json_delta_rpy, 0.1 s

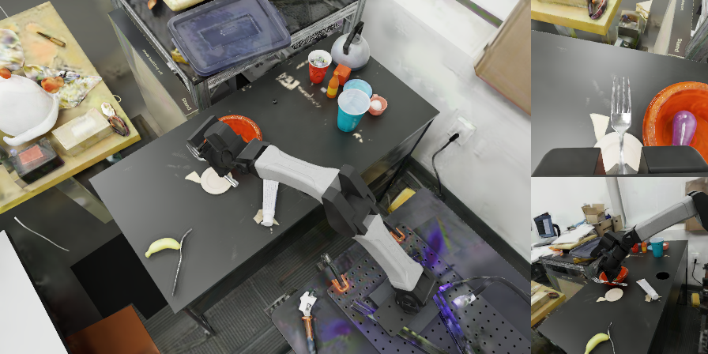R 599 154 91, 69 15 -70, 23 -97 1, 6. Camera 100 398 1071, 35 -30 -89, -64 -77 1

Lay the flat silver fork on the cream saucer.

{"arm": {"position": {"x": -0.8, "y": 0.2, "z": -6.2}, "rotation": {"roll": -0.2, "pitch": 0.4, "yaw": 0.0}, "grip": 0.00}}
